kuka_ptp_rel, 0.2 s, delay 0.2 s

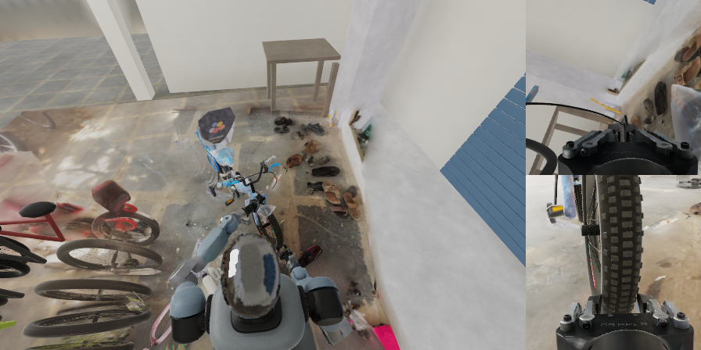R joints -65 75 10 65 13 8 -1, 480 -168 213, 84 24 -49, 27 -96 0, 47. L joints 22 -69 19 -70 34 -12 6, 678 -75 542, 67 -72 -17, -34 -10 -93, 7. Camera -130 -27 1670, 67 -4 -74, -9 -100 -3

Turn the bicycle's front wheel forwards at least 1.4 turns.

R: PTP_REL {A1 1.44, A2 -1.65, A3 -3.89, A4 -1.34, A5 3.16, A6 1.18, A7 1.96}
R: GRIP(46.0)
L: PTP_REL {A1 0.01, A2 0.08, A3 0.01, A4 -0.01, A5 0.00, A6 0.06, A7 0.02}
L: GRIP(0.0)
